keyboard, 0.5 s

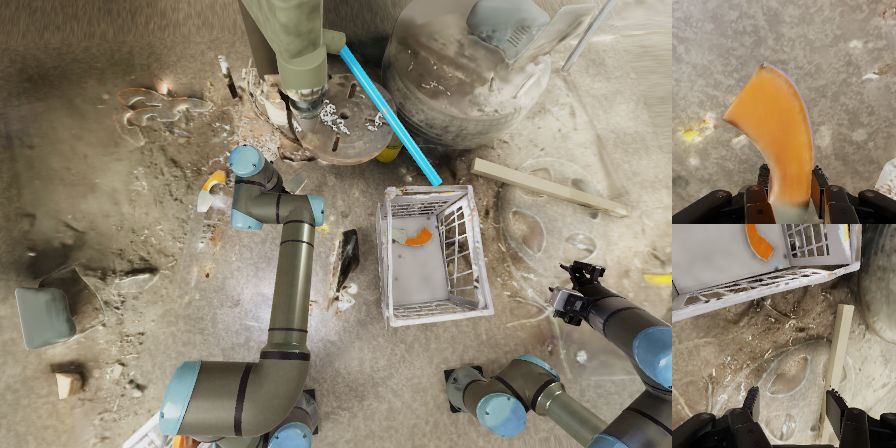R 581 669 12, 26 88 40, 16 -45 88, 58. L -135 929 307, 12 99 9, -78 3 63, 34. Camera 1113, 5 98 21, 100 -6 0

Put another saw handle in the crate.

L> d182 r118 s85 q3 l10 x34
